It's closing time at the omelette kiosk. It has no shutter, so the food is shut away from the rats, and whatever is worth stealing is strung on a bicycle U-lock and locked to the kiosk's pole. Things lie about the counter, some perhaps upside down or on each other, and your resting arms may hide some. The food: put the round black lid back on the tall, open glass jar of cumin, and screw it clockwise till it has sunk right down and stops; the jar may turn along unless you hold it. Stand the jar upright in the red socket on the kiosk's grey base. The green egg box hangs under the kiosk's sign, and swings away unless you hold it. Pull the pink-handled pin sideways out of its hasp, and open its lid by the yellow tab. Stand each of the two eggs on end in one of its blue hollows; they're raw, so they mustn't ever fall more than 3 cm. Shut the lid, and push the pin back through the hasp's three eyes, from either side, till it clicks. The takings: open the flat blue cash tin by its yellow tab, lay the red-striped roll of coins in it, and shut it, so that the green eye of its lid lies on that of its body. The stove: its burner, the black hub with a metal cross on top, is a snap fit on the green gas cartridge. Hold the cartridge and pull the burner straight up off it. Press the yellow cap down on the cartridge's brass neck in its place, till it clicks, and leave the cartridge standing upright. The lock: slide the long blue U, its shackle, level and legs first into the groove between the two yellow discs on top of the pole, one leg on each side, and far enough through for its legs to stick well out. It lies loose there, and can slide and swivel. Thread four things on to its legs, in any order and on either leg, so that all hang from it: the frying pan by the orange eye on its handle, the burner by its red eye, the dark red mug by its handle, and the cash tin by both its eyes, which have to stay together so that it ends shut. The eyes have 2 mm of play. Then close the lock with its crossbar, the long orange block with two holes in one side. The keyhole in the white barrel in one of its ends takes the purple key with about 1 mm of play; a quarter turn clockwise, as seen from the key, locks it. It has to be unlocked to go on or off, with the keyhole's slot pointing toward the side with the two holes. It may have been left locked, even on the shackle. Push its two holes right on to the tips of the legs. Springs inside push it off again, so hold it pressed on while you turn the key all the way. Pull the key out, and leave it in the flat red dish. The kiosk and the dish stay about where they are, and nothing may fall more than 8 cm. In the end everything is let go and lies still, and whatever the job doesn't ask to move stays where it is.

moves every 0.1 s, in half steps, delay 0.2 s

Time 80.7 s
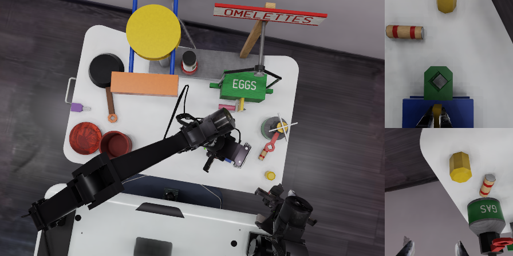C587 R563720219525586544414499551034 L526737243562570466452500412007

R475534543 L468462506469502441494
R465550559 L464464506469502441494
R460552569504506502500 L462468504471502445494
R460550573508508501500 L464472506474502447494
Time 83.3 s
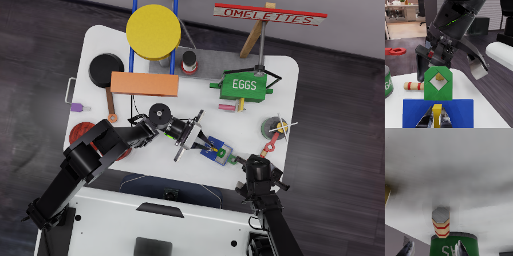C587 R553743239527587541415501553034 L513726246588502452452500412007

R502520520
R500508514
R497500508
R496498504500498502466
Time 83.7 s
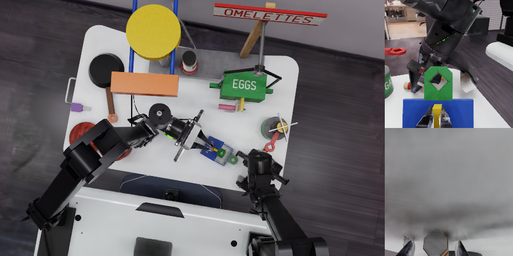C587 R555748242527587542416500554034 L513726246588502452452500412007

R496500502500498502466
R496500500498498502481
R498500500498498502486
R498500500500498502486
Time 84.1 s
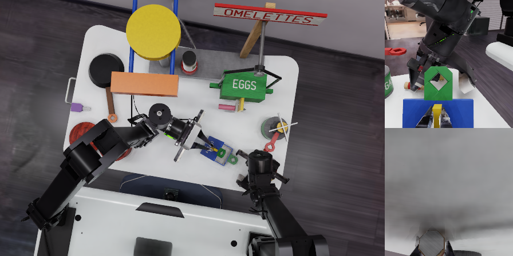C587 R555748242527586542416500554016 L513726246588502452452500412007

R498500500500498502486
R498488498
R500476498
R495458489503514508490
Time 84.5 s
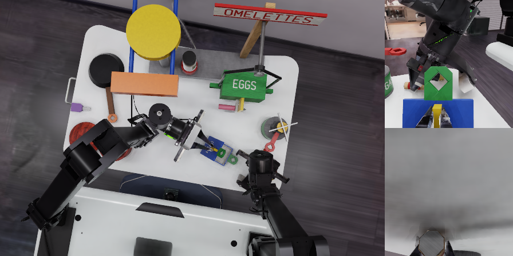C587 R554747242525587543415499553016 L513726246588502452452500412007

R487446477506528517490
R475448457510552535490
R467456441512572549490
R464462436511584557490
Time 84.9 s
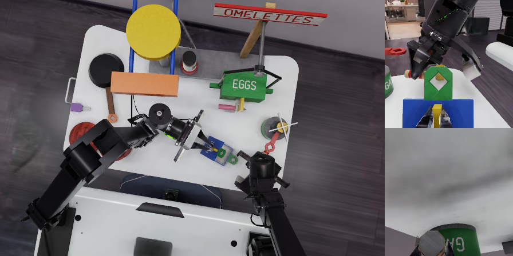C587 R552737239523587545425487565016 L513726246588502452452500412007

R464466434507588560490
R472478451505592560490
R480486468503594558490
R486494486501594556490
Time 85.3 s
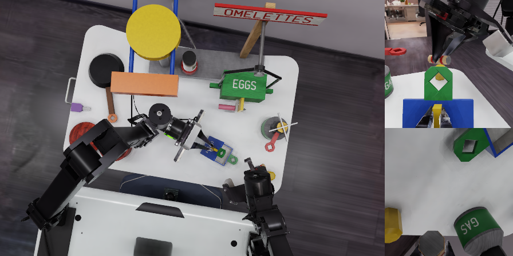C587 R545730229514590541477462590016 L513726246588502452452500412007

R487498495498594555490
R488500501498596553490
R488498501496596553490
R490498501496596553490
